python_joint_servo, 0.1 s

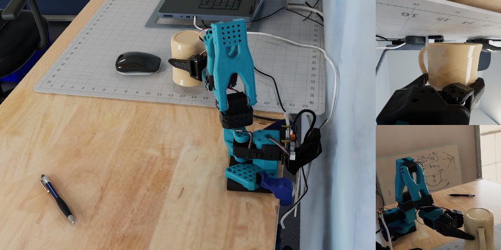R joints 69 18 56 -66 93, 109 -264 74, 35 -92 -15, 93 36 -1, 73. Camera -39 597 596, 16 -76 -63, -99 -15 -7
arm.servo_j([1.207, 0.319, 0.985, -1.154, 1.631])
arm.gripper.move(0.073)

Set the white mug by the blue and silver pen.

arm.servo_j([1.208, 0.317, 0.982, -1.166, 1.636])
arm.gripper.move(0.032)
